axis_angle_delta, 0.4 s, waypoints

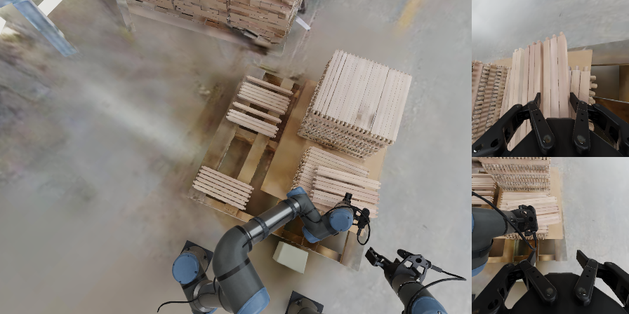R 371 -365 509, 44 -3 -90, 0 -100 3, 87. L 552 -271 297, 44 -32 -84, -90 -12 -43, 65. Camera 238 162 1439, 27 12 -96, 40 -92 0

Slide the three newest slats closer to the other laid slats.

right position: 0.0 0.0 0.0; gripper: 8.8
left position: 2.8 0.4 0.0; rotation: 0.40 -0.03 0.92 0.1; gripper: 6.5
